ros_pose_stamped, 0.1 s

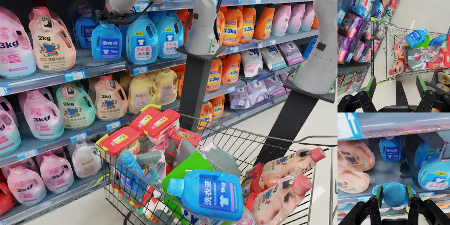R 358 -582 1170, -37 -76 -53, -90 44 -1, 53. L 349 342 1405, 48 0 -88, 2 -100 2, 88. Camera 1058 193 1454, -68 -40 -61, -56 83 8
right_pose: {position: {x: 0.3576, y: -0.5817, z: 1.1698}, orientation: {x: 0.461, y: -0.745, z: 0.258, w: 0.407}}
right_gripper: {position: 0.0528}
left_pose: {position: {x: 0.3495, y: 0.3422, z: 1.4047}, orientation: {x: 0.969, y: 0.014, z: 0.248, w: 0.005}}
left_gripper: {position: 0.0875}

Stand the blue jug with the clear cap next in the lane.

right_pose: {position: {x: 0.3442, y: -0.6211, z: 1.1639}, orientation: {x: 0.436, y: -0.671, z: 0.324, w: 0.505}}
right_gripper: {position: 0.0124}
left_gripper: {position: 0.0876}
